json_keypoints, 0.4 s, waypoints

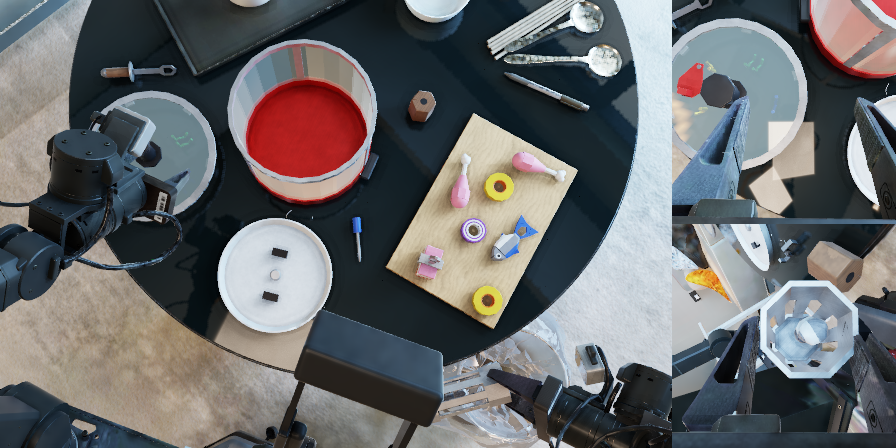R 235 -215 105, 9 86 -50, -36 -44 -83, 50. L 352 298 202, 64 -6 -76, -9 -100 0, 64. Camera 239 19 960, 15 6 -99, 34 -94 0
{"right": {"points": [224.8, -319.0, 164.0, 248.1, -200.1, 133.4, 222.9, -230.5, 75.7]}, "left": {"points": [274.4, 305.5, 293.4, 347.8, 256.4, 201.9, 355.3, 340.5, 201.7]}}

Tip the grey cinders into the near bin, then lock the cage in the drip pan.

{"right": {"points": [223.4, -341.6, 129.6, 244.9, -226.4, 95.6, 217.5, -239.2, 63.5]}, "left": {"points": [274.7, 306.7, 292.9, 348.0, 257.0, 201.5, 355.7, 341.8, 201.2]}}
